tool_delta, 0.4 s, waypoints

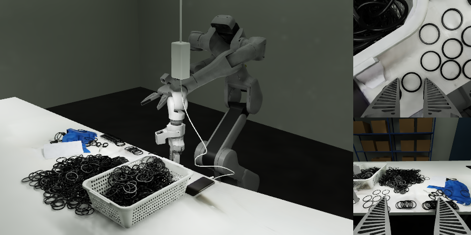R -150 662 2018, -62 38 -69, -74 2 67, 119. L -13 856 1610, -4 100 -1, -27 -1 96, 62. Camera 879, 0 34 94, 100 0 0

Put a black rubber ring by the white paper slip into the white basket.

L498500507501500500495
